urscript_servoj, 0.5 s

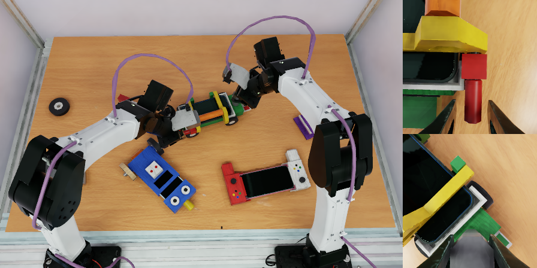R joints 14 123 100 -45 -22 -45, 466 -121 89, 23 45 -86, 90 -45 1, 30. L joints -29 111 73 -29 18 39, 354 52 56, 17 -46 -87, -95 -32 -2, 27. Camera 0 -3 863, 40 -1 -92, -1 -100 1
servoj([0.2366, 2.1529, 1.7507, -0.7927, -0.3885, -0.7836]) # right
rq_move(173) # right
servoj([-0.5105, 1.9313, 1.2684, -0.5132, 0.3211, 0.6803]) # left
rq_move(181) # left

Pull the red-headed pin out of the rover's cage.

rq_move(212) # right
servoj([-0.5135, 1.9327, 1.2665, -0.4960, 0.3321, 0.6744]) # left
rq_move(182) # left
